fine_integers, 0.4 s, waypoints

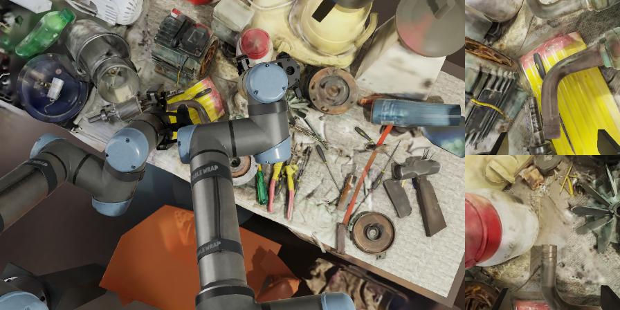R 727 31 92, 19 20 -96, -64 -72 -27, 88. L 592 180 87, 50 7 -87, -74 -48 -46, 87. Camera 391 -88 1278, 14 7 -99, 43 -90 0
72731,3077,9228,-26947,10245,-1618,8760,59164,18045,8736,-23922,13789,-5881,8719

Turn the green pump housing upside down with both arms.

72909,3963,7871,-26885,10482,-1509,8760,59161,18045,8716,-23917,13789,-5884,8720
